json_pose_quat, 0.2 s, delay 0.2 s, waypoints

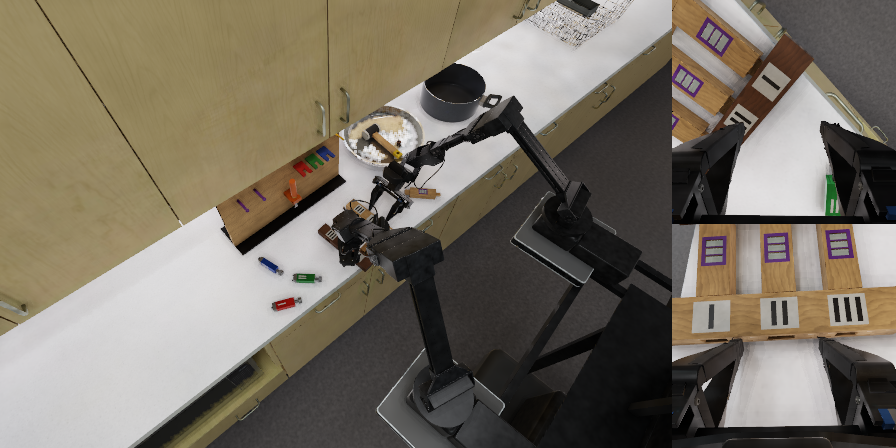R 453 -104 22, 5 70 -71, 100 -6 0, 65. L 410 94 82, -6 -15 -99, -60 79 -8, 64. Camera 85 525 1132, 35 -39 -86, -75 -67 0
{"right": {"position": [0.453, -0.104, 0.022], "rotation": [0.260, -0.674, -0.633, -0.279], "gripper": 0.065}, "left": {"position": [0.410, 0.094, 0.082], "rotation": [0.054, 0.314, -0.946, 0.061], "gripper": 0.064}}

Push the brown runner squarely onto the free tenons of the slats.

{"right": {"position": [0.452, -0.104, 0.022], "rotation": [0.261, -0.674, -0.632, -0.280]}, "left": {"position": [0.415, 0.101, 0.063], "rotation": [0.141, 0.448, -0.875, 0.121], "gripper": 0.065}}
